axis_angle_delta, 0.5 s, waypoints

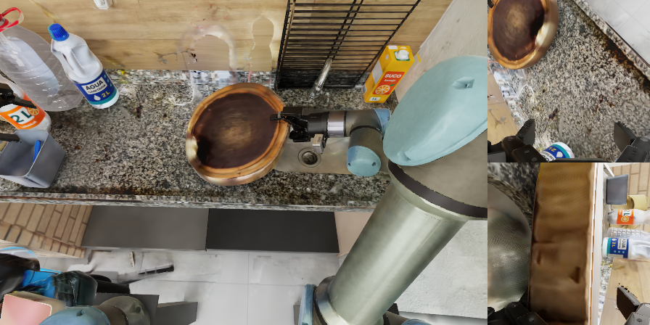R 573 -83 70, 23 89 -39, 7 38 92, 88. L 425 515 272, 39 -40 -83, -63 54 -56, 87. Camera 87 -6 745, 46 2 -89, 3 -100 -1

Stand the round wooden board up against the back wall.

right position: -6.7 2.5 6.8; rotation: 0.20 0.60 0.78 3.6; gripper: 8.7
left position: 0.0 0.0 0.0; gripper: 8.8
